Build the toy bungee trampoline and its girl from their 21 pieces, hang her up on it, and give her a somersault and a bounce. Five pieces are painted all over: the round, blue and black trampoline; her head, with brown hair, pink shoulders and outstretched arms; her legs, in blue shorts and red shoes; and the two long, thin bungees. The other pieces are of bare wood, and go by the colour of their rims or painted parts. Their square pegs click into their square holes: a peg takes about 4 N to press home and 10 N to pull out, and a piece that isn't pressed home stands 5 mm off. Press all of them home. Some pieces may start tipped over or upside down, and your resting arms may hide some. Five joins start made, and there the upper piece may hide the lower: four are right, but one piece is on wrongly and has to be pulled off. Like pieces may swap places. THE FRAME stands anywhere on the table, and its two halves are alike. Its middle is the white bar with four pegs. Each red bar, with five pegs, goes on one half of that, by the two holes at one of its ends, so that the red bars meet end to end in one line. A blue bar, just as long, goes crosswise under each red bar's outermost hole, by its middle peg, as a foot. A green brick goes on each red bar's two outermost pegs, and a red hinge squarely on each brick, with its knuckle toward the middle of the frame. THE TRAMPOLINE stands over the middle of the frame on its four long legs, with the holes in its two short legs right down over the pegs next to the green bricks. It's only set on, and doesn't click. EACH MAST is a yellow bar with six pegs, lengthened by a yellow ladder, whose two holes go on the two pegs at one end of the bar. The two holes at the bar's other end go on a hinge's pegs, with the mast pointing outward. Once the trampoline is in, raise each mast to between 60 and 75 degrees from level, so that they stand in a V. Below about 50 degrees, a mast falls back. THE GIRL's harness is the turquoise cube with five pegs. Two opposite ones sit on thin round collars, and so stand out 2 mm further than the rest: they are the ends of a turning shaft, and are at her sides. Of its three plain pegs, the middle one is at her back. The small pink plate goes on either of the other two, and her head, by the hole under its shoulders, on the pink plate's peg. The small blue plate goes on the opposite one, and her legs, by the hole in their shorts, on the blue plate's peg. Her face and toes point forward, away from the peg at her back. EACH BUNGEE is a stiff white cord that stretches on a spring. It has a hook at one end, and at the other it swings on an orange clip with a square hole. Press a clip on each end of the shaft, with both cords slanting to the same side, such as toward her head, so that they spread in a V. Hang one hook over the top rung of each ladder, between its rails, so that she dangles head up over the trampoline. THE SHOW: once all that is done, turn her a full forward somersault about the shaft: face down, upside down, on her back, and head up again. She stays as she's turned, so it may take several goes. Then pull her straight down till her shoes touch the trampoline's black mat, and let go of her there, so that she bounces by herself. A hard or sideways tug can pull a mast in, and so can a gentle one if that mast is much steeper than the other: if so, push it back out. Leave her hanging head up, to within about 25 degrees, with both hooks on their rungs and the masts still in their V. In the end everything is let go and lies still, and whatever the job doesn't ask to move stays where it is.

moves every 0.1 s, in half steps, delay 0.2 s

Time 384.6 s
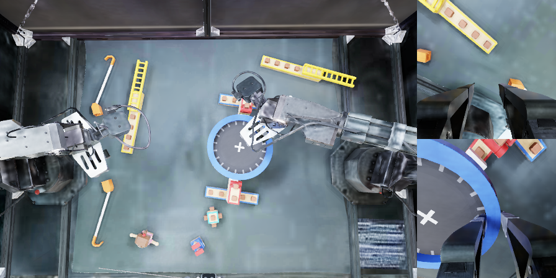C583 R534681279501600501582499557015 L428675266500600501451499587029

R506520505
R506516505
R506514505
R504512505
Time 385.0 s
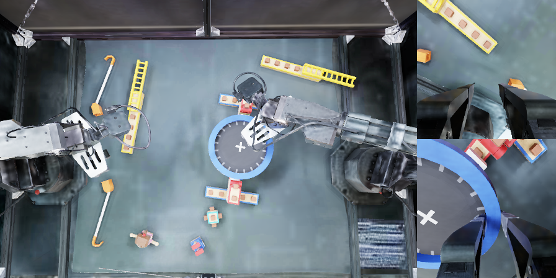C583 R535683280500600501582499557015 L428675266500600501451499587029

R504510505
R505510504
R505510504
R505510504
R505510504
R505510504
R502508504
R500506503
hold
